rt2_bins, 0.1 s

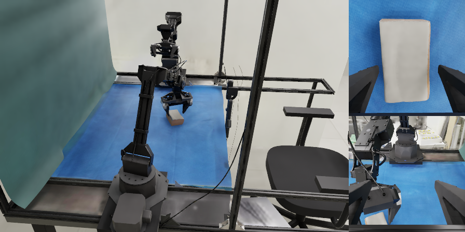R -1 -178 294, 0 100 -4, 100 0 3, 73. L -81 -39 54, 7 -21 -97, -92 -39 2, 72. Camera -200 1171 775, 9 -85 -52, -99 -10 0

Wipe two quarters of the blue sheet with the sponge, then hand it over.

0 128 128 128 128 128 128 0 128 128 127 128 128 128 3
